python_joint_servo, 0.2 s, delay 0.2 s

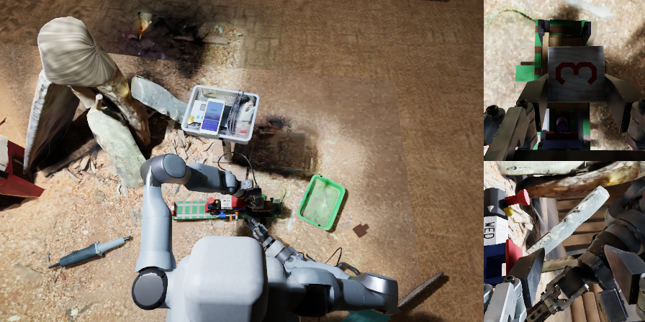R joints -64 33 -43 103 -50 -10 46, 289 -46 287, 71 71 0, 12 -12 98, 57. L joints 150 83 -64 -85 -90 4 13, 395 -104 188, -5 -52 -86, -99 -6 9, 45. Camera 25 -30 1568, 40 1 -92, 3 -100 0
right.servo_j([-1.111, 0.571, -0.755, 1.795, -0.876, -0.182, 0.807])
right.gripper.move(0.057)
left.servo_j([2.623, 1.444, -1.125, -1.479, -1.573, 0.070, 0.225])
left.gripper.move(0.045)

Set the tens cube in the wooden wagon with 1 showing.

right.gripper.move(0.058)
left.servo_j([2.684, 1.428, -1.185, -1.443, -1.492, 0.125, 0.222])
left.gripper.move(0.000)
